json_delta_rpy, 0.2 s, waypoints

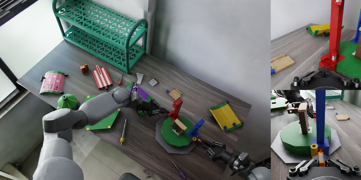R 517 -32 28, 24 83 -50, 96 -28 -1, 13. L 574 174 23, 45 -79 -42, -87 -50 0, 1. Camera 62 53 1073, 43 28 -86, 54 -84 0

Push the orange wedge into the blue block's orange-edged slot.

{"right": {"position": {"x": 4.6, "y": 13.9, "z": 4.9}, "rotation": {"roll": 0.3, "pitch": -0.4, "yaw": -0.5}, "grip": 0.00}, "left": {"position": {"x": -4.2, "y": -4.6, "z": -1.2}, "rotation": {"roll": -0.4, "pitch": 0.2, "yaw": -1.0}, "grip": 0.02}}
